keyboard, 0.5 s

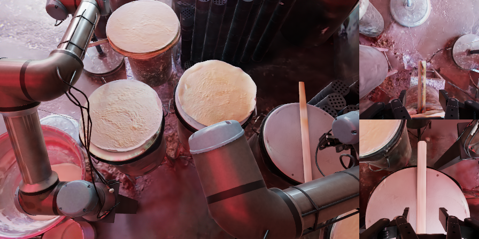R 558 793 224, -1 100 -4, -99 0 14, 56. L -432 876 833, 4 100 1, -30 0 95, 62. Camera 1775, 1 92 39, 100 -1 0

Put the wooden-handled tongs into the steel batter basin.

L> d7 f69 w4
